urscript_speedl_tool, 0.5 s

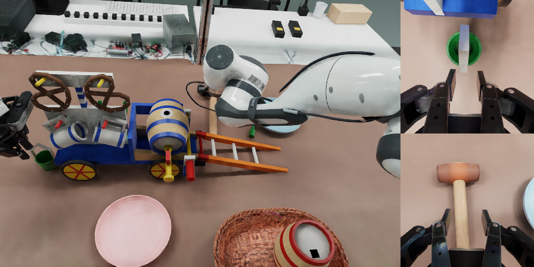R 133 652 761, 14 84 52, 99 -11 -10, 50. L -442 664 470, 21 98 0, 13 -3 -99, 28. Camera 745, 8 75 66, 99 -10 0

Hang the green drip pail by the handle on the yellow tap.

speedl(in_tool([-0.086, 0.110, -0.038, -0.03, 0.00, 0.16]), a=5) # right
rq_move(106) # right
speedl(in_tool([0.001, 0.001, 0.000, 0.00, -0.01, 0.00]), a=5) # left
rq_move(171) # left
